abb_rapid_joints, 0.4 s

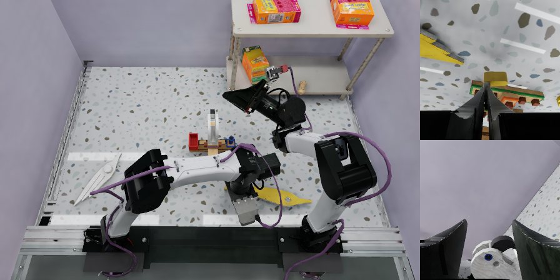R joints 19 99 48 74 -41 74, 368 -40 284, 46 84 28, 56 -3 -83, 58. L joints -72 120 98 -67 0 91, 161 -67 73, 0 -1 -100, -29 96 -1, 6. Camera -170 15 961, 49 0 -87, 0 -100 1
T_ROB_R: MoveAbsJ [19.0,99.2,47.6,73.8,-41.3,74.2], vmax, fine, tool0;
T_ROB_R: g_MoveTo 58.0;
T_ROB_L: MoveAbsJ [-71.6,119.8,97.7,-67.4,0.0,91.4], vmax, fine, tool0;
T_ROB_L: g_MoveTo 6.0;

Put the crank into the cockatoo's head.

T_ROB_R: g_MoveTo 58.5;
T_ROB_L: MoveAbsJ [-66.2,105.4,93.7,-61.0,9.2,85.8], vmax, fine, tool0;
T_ROB_L: g_MoveTo 0.0;
